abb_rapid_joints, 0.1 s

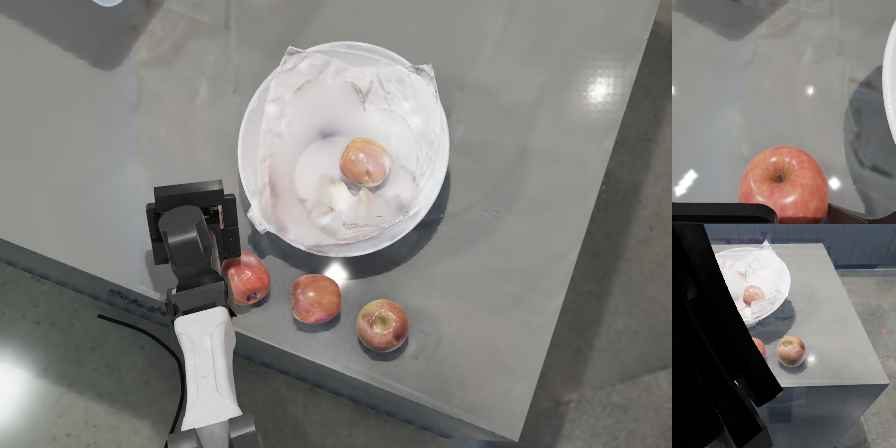R joints 35 103 63 -1 -1 9, 372 274 65, 61 45 -66, 49 -86 -13, 72. Camera 169 -31 1301, 23 8 -97, 35 -94 0
MoveAbsJ [35.1,103.2,63.5,-1.4,-0.9,9.4], vmax, fine, tool0;
g_MoveTo 71.6;

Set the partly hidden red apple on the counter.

MoveAbsJ [35.1,102.8,63.2,-1.9,-0.8,9.4], vmax, fine, tool0;
g_MoveTo 53.8;
